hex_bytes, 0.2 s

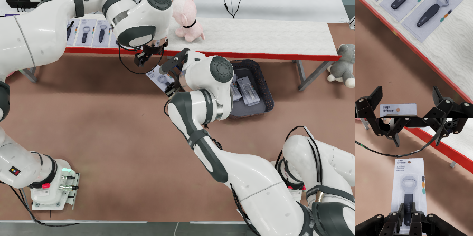R -7 755 463, -37 85 39, 72 0 69, 17. L -97 745 585, -16 96 21, 74 -2 67, 89. Camera 1075, 2 92 40, 100 -2 0

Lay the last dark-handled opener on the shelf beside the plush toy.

80F7ED7FB800800800FFF7F67FC7FF800800800000
